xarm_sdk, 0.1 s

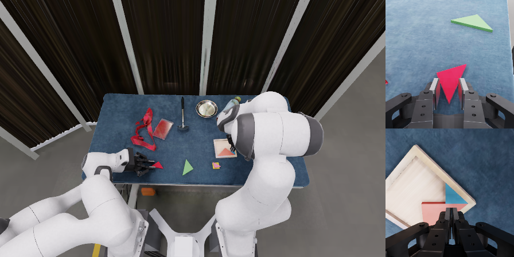R 380 -265 53, -17 15 -97, -65 -76 0, 1. L 291 173 25, 20 -79 -58, -97 -24 0, 24. Camera -169 -37 1127, 53 -1 -85, 1 -100 1
right.set_servo_cartesian([379.7, -264.5, 52.6, -180.0, 13.1, -40.3])
right.set_gripper_position(13)
left.set_servo_cartesian([290.7, 173.4, 25.0, 180.0, -54.7, -75.9])
left.set_gripper_position(240)

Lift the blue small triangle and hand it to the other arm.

right.set_servo_cartesian([380.0, -264.6, 52.5, -180.0, 13.1, -40.3])
right.set_gripper_position(2)
left.set_servo_cartesian([293.5, 177.0, 37.6, 179.9, -54.7, -75.9])
left.set_gripper_position(238)
